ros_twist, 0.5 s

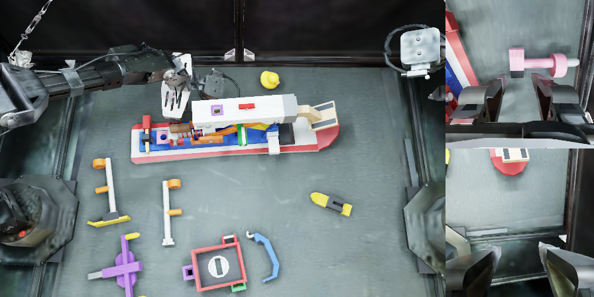R 207 -332 286, 19 9 -98, 98 -2 19, 39. L 311 144 25, 19 -4 -98, 98 -11 19, 33. Camera -127 -7 849, 35 5 -94, 3 -100 -4

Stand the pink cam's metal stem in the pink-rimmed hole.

right_twist: {linear: {x: 0.000, y: 0.000, z: 0.000}, angular: {x: 0.00, y: 0.00, z: 0.00}}
right_gripper: {position: 0.039}
left_twist: {linear: {x: 0.000, y: 0.005, z: -0.002}, angular: {x: 0.00, y: 0.00, z: 0.00}}
left_gripper: {position: 0.034}
